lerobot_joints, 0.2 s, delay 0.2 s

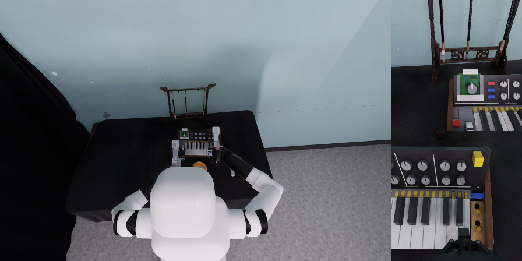R joints 44 34 -60 -95 102 31 -67, 517 -143 66, 57 -1 -82, -3 -100 0, 0. L joints -20 24 52 -95 -49 14 49, 525 91 73, 90 -3 -43, -3 -100 0, 0. Camera -148 -30 1257, 57 1 -82, -1 -100 -1
{"right_j1.pos": 44.1, "right_j2.pos": 34.3, "right_j3.pos": -60.3, "right_j4.pos": -95.3, "right_j5.pos": 102.4, "right_j6.pos": 30.9, "right_j7.pos": -66.8, "right_grip.pos": 0, "left_j1.pos": -20.4, "left_j2.pos": 24.1, "left_j3.pos": 52.4, "left_j4.pos": -95.1, "left_j5.pos": -49.4, "left_j6.pos": 14.4, "left_j7.pos": 49.4, "left_grip.pos": 0}

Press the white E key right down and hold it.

{"right_j1.pos": 41.7, "right_j2.pos": 36.0, "right_j3.pos": -60.8, "right_j4.pos": -97.8, "right_j5.pos": 101.0, "right_j6.pos": 29.1, "right_j7.pos": -66.4, "right_grip.pos": 0, "left_j1.pos": -20.4, "left_j2.pos": 24.1, "left_j3.pos": 52.4, "left_j4.pos": -95.1, "left_j5.pos": -49.4, "left_j6.pos": 14.4, "left_j7.pos": 49.4, "left_grip.pos": 0}
